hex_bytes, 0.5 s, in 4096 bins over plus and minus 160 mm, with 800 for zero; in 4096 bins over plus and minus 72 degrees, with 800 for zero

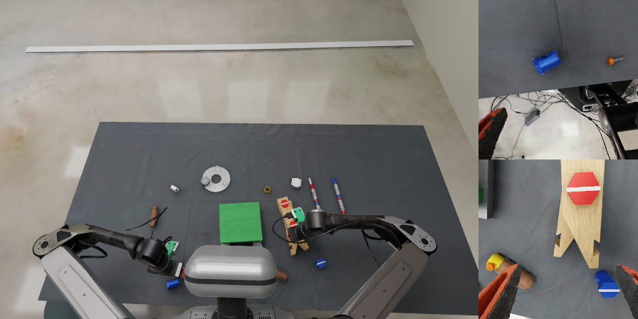R 210 1050 261, -6 99 10, 97 4 25, 73. L -257 1025 125, 3 99 -11, 98 -5 -18, 99. Camera 1212, -1 87 50, 100 2 0

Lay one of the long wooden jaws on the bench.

95084D84B7E98557E0457800800800800800800000
